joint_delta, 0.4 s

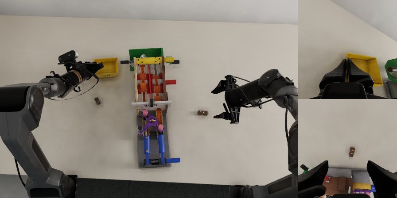R joints -3 99 -54 38 53 57, 300 -207 77, 4 47 -88, -100 -4 -7, 85. L joints 2 118 -50 43 -28 -61, 460 262 36, 73 -25 -63, 10 -88 47, 3. Camera -3 12 840, 38 3 -93, 5 -100 -1

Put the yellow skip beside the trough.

R512524520533493499501 L500500500500500500497
